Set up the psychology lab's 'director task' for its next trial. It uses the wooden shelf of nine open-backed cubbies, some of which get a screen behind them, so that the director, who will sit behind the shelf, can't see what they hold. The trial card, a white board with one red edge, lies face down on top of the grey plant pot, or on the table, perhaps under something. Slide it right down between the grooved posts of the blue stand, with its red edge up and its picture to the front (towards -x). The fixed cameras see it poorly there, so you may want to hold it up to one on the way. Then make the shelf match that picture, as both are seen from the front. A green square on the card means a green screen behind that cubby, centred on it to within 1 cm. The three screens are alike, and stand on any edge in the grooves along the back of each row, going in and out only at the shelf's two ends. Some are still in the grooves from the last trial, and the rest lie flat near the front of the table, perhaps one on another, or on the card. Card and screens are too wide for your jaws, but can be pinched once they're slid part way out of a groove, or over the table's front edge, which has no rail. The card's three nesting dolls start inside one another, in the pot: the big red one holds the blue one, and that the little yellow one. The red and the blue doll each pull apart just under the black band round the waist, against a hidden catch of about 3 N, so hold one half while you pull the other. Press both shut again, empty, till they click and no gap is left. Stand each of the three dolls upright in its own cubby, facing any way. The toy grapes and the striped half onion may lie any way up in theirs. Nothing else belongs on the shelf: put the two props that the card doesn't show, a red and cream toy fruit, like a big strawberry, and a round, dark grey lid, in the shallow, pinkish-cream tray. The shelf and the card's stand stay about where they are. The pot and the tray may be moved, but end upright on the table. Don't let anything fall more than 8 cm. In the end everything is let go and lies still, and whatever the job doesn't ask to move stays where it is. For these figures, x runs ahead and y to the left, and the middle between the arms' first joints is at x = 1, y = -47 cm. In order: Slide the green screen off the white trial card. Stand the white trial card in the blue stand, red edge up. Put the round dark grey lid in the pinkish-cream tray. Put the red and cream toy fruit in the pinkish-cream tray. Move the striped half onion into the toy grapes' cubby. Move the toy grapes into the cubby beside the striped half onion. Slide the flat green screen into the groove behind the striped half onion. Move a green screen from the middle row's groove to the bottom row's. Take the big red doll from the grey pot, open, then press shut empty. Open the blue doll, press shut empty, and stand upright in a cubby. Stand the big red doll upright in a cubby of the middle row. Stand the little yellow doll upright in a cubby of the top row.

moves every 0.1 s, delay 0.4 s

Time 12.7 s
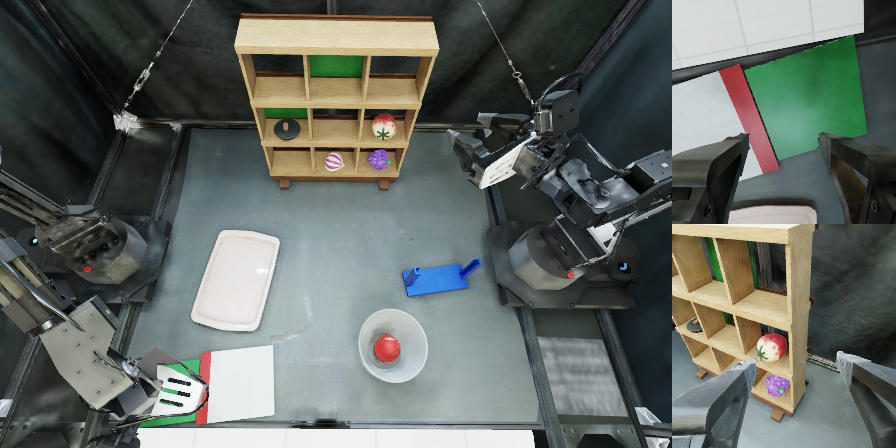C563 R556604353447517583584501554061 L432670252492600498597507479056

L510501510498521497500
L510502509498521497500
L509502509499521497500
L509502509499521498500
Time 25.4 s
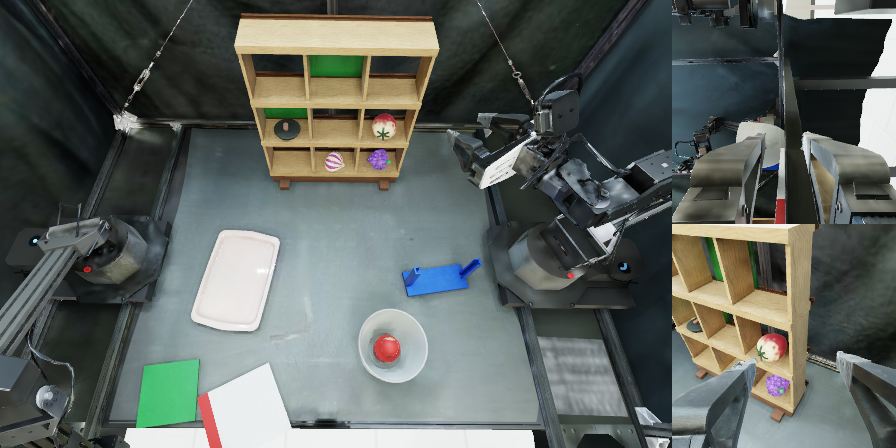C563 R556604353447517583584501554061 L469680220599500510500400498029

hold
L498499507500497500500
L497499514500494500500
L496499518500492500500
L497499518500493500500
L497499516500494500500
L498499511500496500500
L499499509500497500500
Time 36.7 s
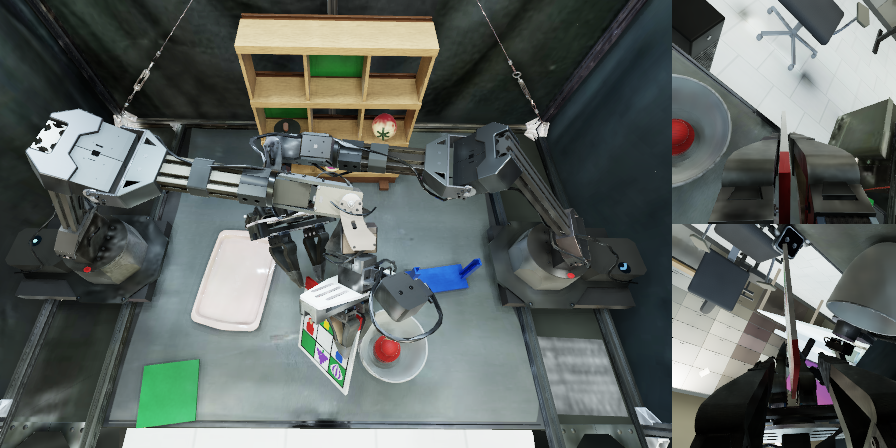C563 R493630289524543413575549545031 L507631262502565424575550544005

R501505492
R501504494
R500502497
hold
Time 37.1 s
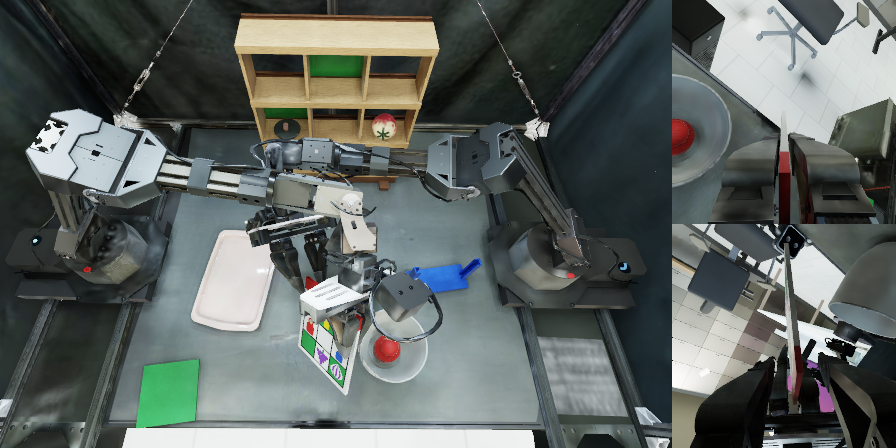C563 R493631286524543413575549545031 L507631262502565424575550544005

R499501499500501500469
R499501500501500500470
R500501500500500500483
hold
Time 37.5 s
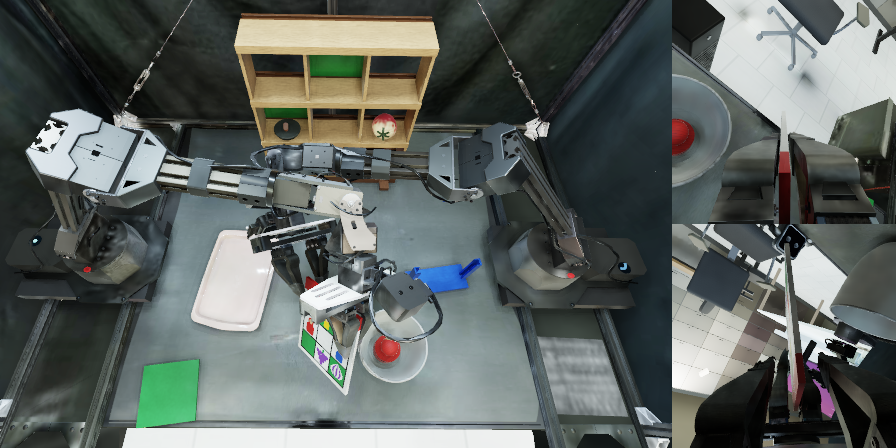C563 R494632285524543413575549545031 L507631262502565424575550544005

hold
hold
hold
hold
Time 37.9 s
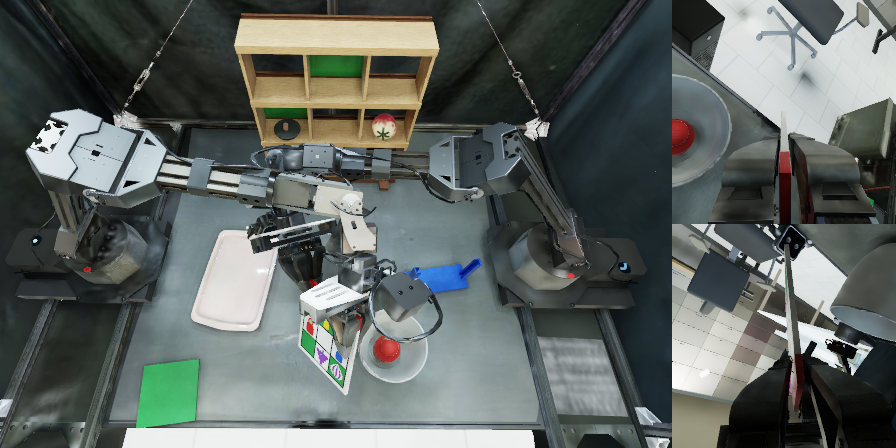C563 R494632285524543413575549545005 L507631262502565424575550544005

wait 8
L500500500500500500524
L500501501500500500524
L500500500500500500517
hold
hold
hold
hold
hold
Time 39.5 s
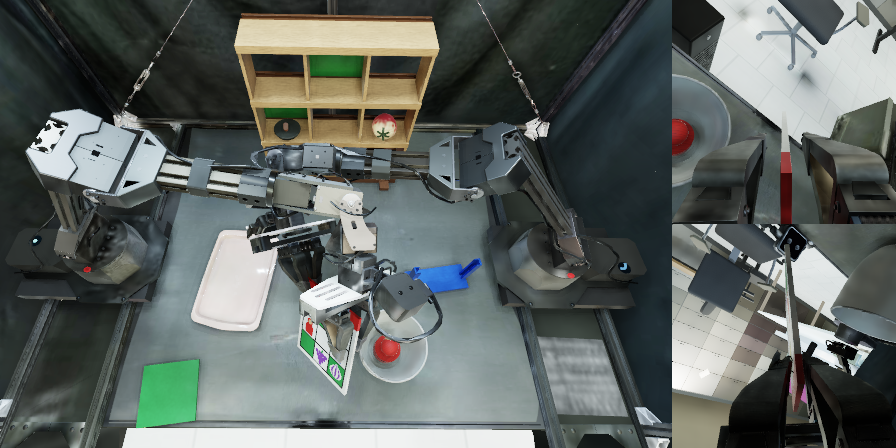C563 R494632285523543413575549544005 L507631262502565424575550544027

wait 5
L499491511
L499481522
L499474531
L499468535501499499500
L498472528
L496471523506493498507
L494472520510487499507
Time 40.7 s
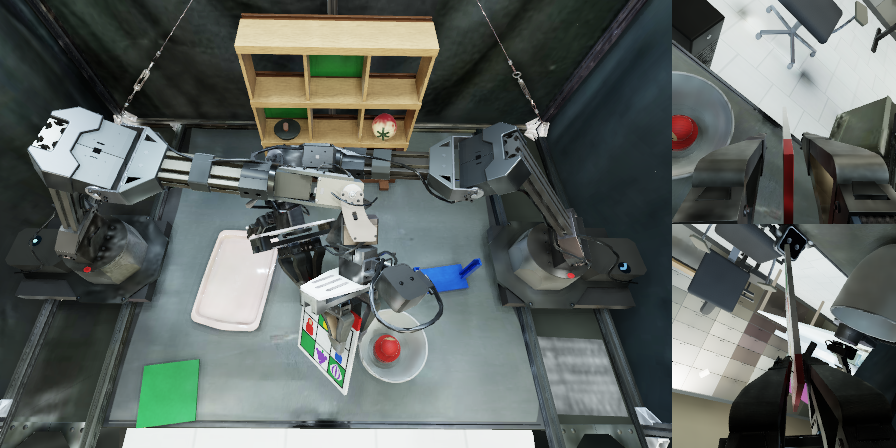C563 R494632285523543413575549544005 L507628266501565424575550544027

L491472517513483498505
L488478516514482499500
R500499516505500504496 L486481514514482499500
R500499530509500508496 L483483511514483499500
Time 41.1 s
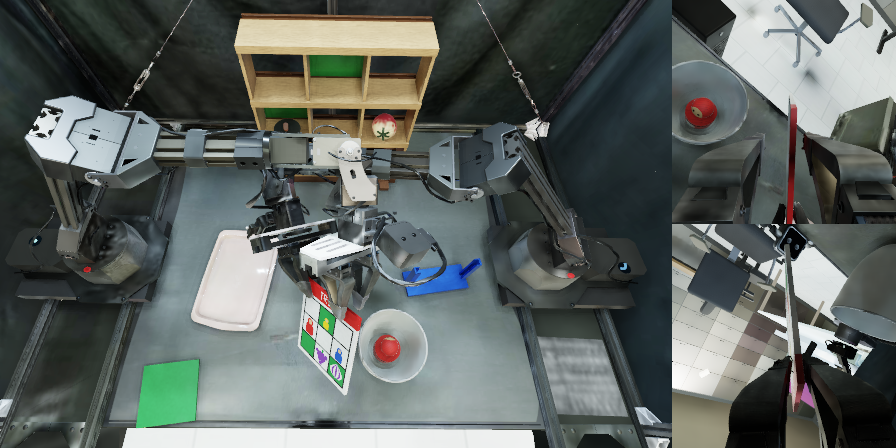C563 R494632285524543413575549544005 L507620277505568427572548550032

R499498528508500507496 L486489506510489499500
R499493536510501510496 L486492506508490499508
R500491539512499512496 L485493508509488500508
R501491539512499512496 L485491509508488499505
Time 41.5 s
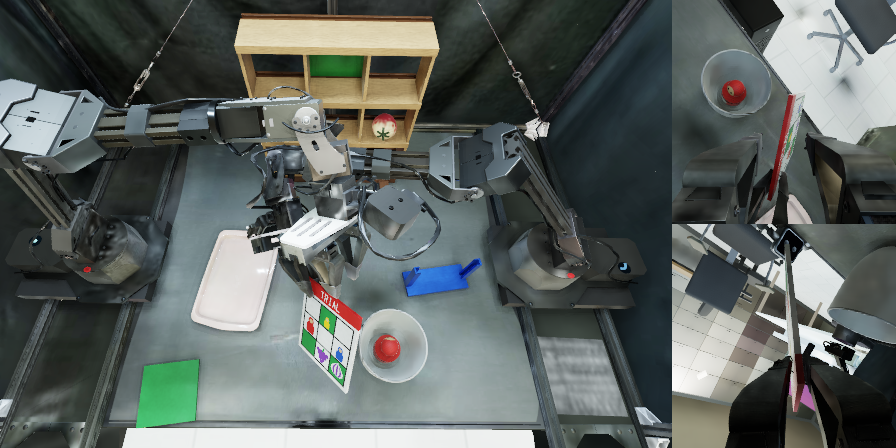C563 R494633286524545414574549547005 L505612284522579442559537572034

R505493541513497512496 L482490510509488498500
R509496543515495512496 L479491513510485498500
R509496534513496509496 L482494509508488498500
R517499530513493506496 L481493510509488497500
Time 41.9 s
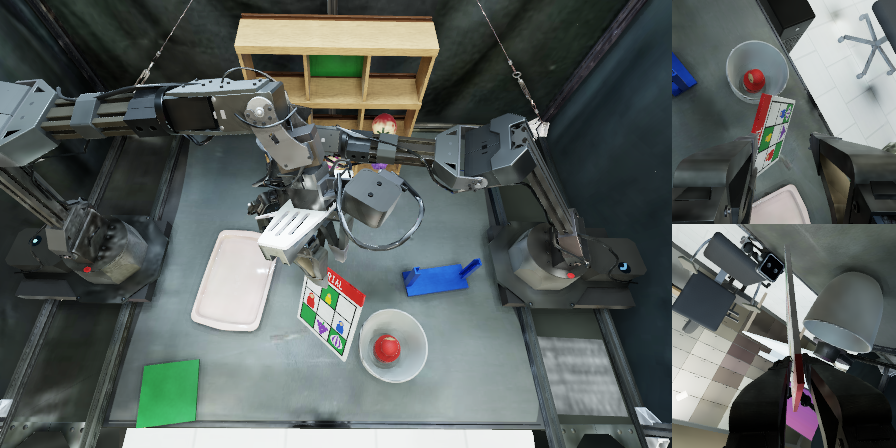C563 R494634295521555419569550552005 L501608287530583453549529582041

R525503529514489504496 L478495514510485497500
R521502522511491502496 L482497512508488498500
R523501522511491501496 L481498514508487497506
R528500524512489501496 L478500519509484497506
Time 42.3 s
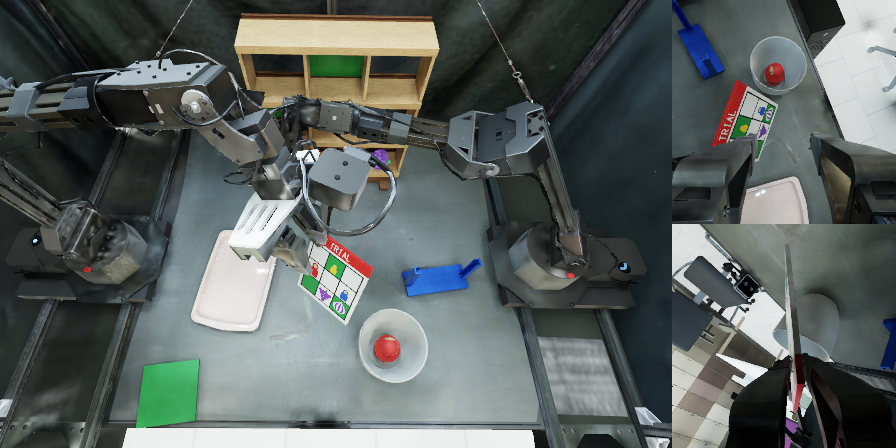C563 R497633309517569430559550564005 L495602291540586468534518592042

R522499519509492501496 L474499524510481495500
R511498512506497500496 L473499525511481494500
R504499507 L474502528511481493506
R502499505 L474503529511482492506
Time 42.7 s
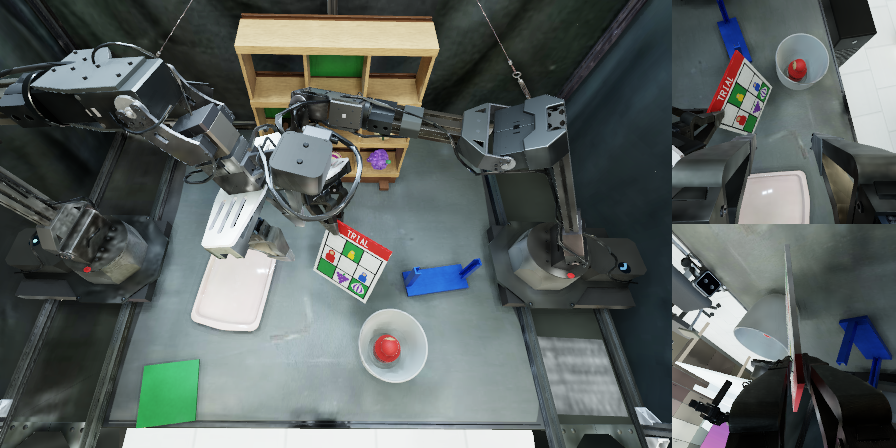C563 R505635316524578442548543577005 L488598296548586484518509598046

R502498504 L476506531511481492500
R501498503 L477507532511481491500
R501498504 L479509533511482491509
R500499503 L479511534511482491509
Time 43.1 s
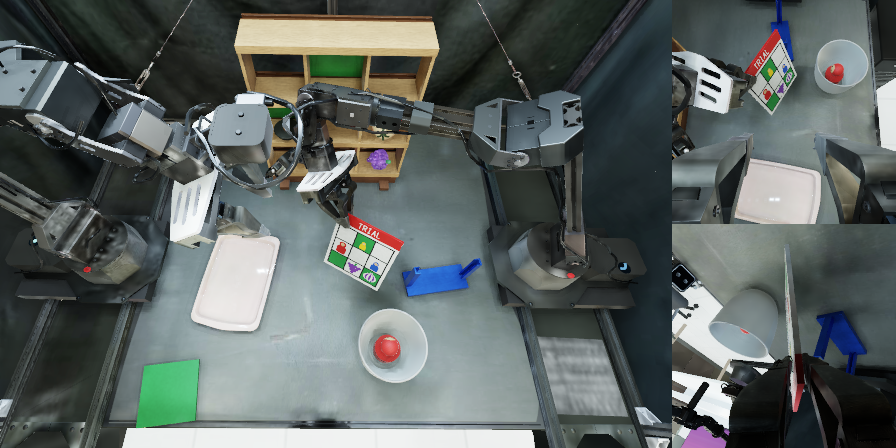C563 R508635319526581448543538581005 L478595304557582505494498600051

R500500502 L480512535512483490505
L481512535512483490500
L481513535512483490500
L482514534512484490500
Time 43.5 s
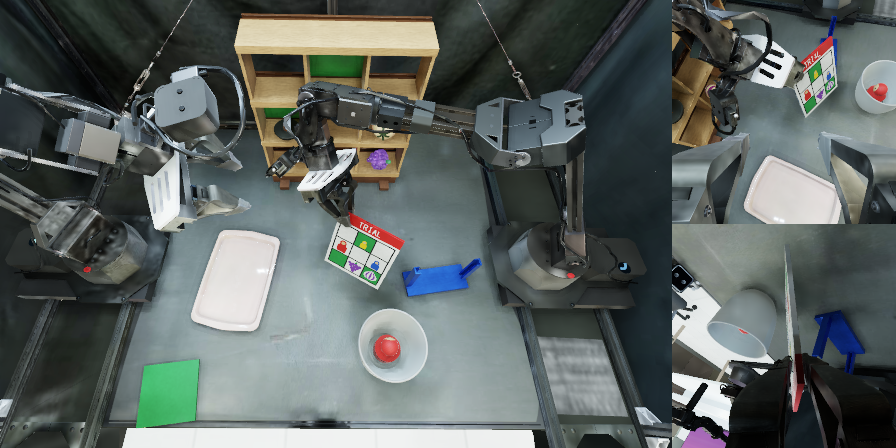C563 R509634319526582449544538582005 L469595315563573527469492595058

L481514535513484489500
L481513535513484488500
L480513534513485488500
L480513533513486488500
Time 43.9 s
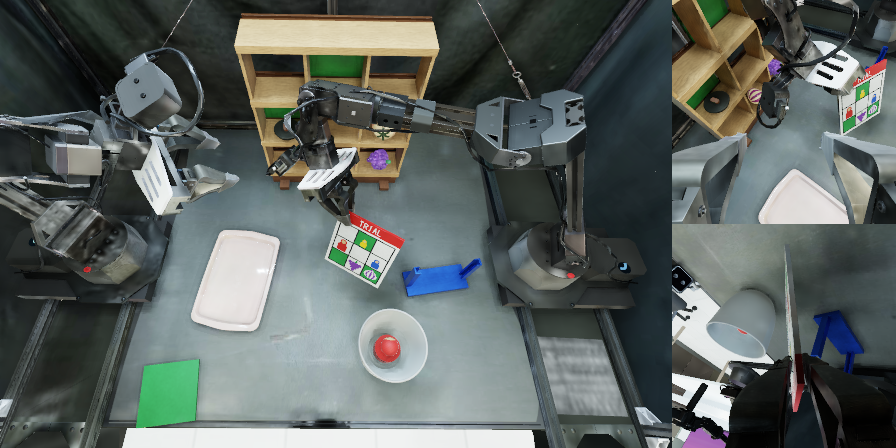C563 R509634320526582449544537582005 L460597327564560547447490584061

L488511521511491494500
L489509518511492495500
L488508517510492494500
L488509517510493494500
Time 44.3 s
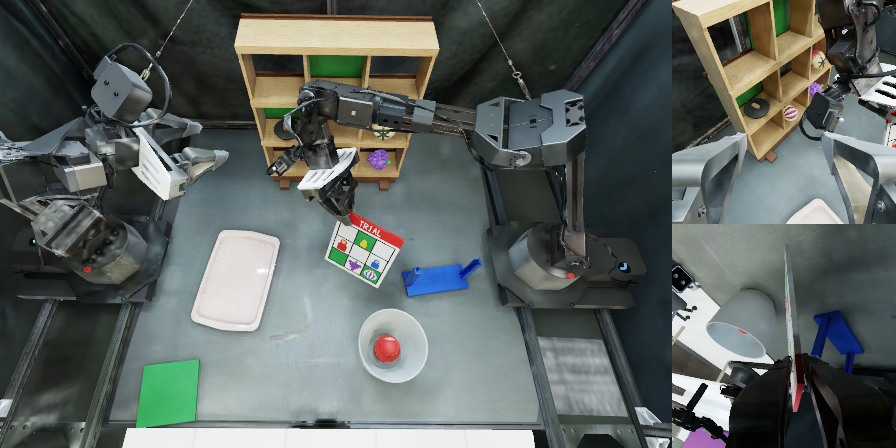C563 R509634320526582449544537582005 L452599339562544565430494571061

L493508511508495497500
L494507510508496498500
L495506508507496498500
L495507508507496498500
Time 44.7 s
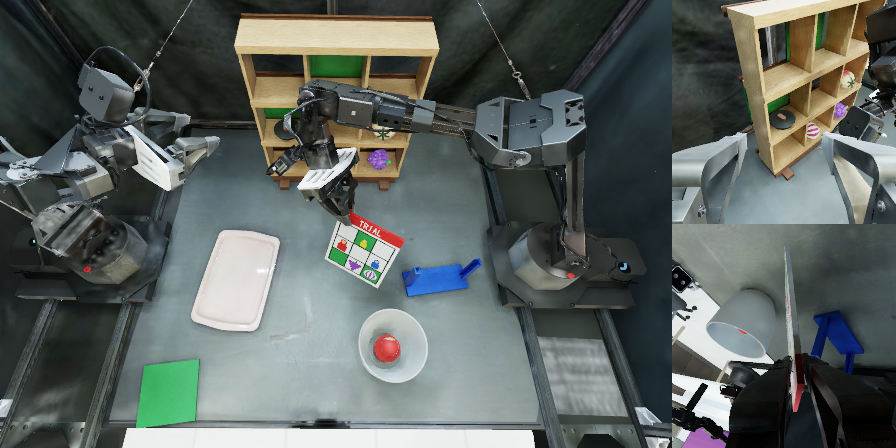C563 R509634320526582449544537582005 L446601346558532575421498562061

L495506508507496499500
L496506507507497499500
L496506507507497500500
L496506507506497500500
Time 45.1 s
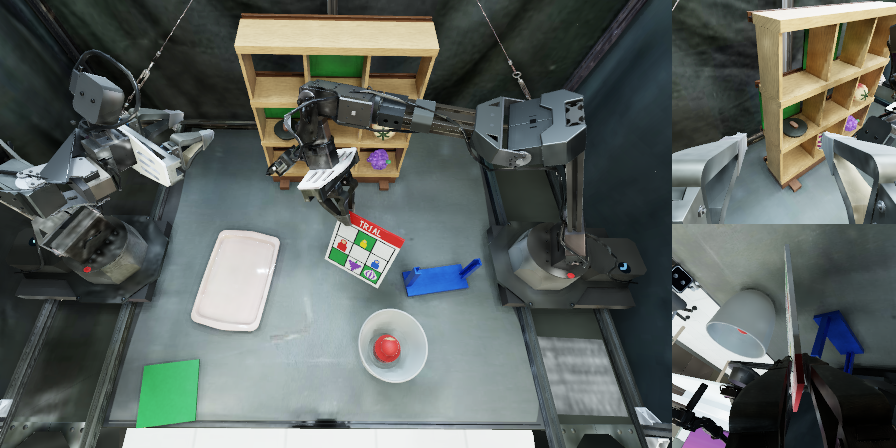C563 R509634320526582449544537582005 L443602349556526579418501557061

L497505506506497500500
L499505503505498501500
L501504502505499502500
L502504501505500503500
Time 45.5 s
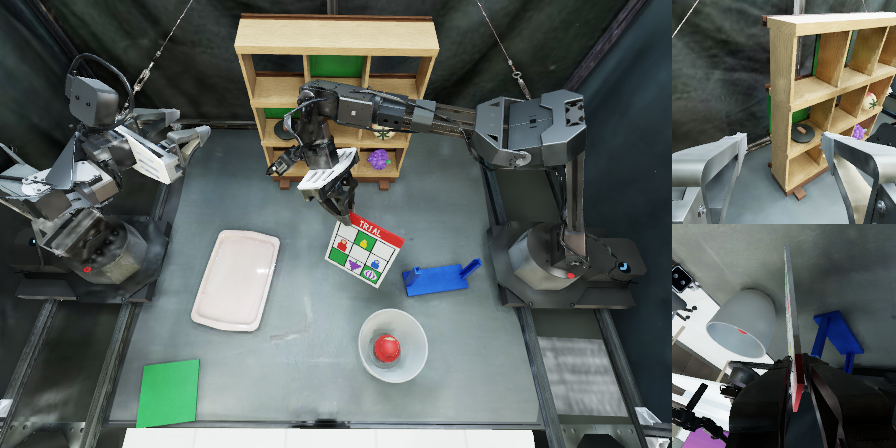C563 R509634320526582449544537582005 L441603351554521582416503554061

L502504501505500503500
L502505501504500503500
L502504500503500503500
L502502500
